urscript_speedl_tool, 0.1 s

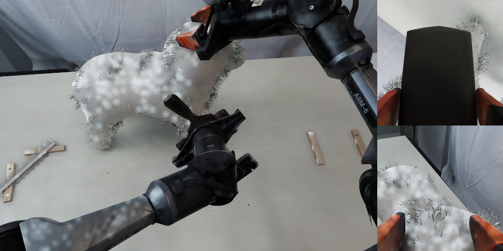R 17 325 444, -76 48 44, 45 -10 89, 59. L 53 495 327, 1 61 79, -76 52 -39, 68. Camera 701, 3 83 56, 100 -3 0

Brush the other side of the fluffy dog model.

speedl(in_tool([0.005, 0.000, -0.003, 0.00, 0.00, 0.00]), a=5) # right
rq_move(103) # right
speedl(in_tool([0.000, 0.000, 0.000, 0.00, 0.00, 0.00]), a=5) # left
rq_move(184) # left
